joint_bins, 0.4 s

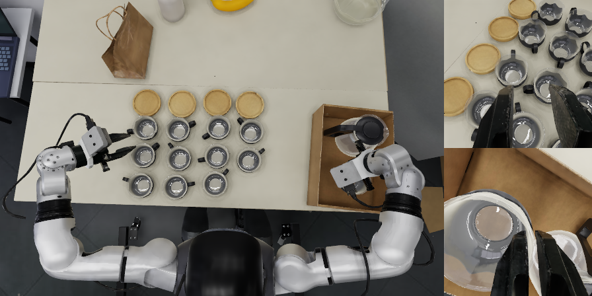R joints -111 -95 119 24 23 -41 79, 232 -320 150, 0 10 -100, 90 43 4, 4. L joints -53 105 -54 15 -74 2 -74, 274 248 212, 41 -72 -56, -87 -49 1, 26. Camera 142 1 896, 18 2 -98, 3 -100 -1

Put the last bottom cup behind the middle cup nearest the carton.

100 127 117 66 129 189 137 2 128 128 128 128 128 128 128 83
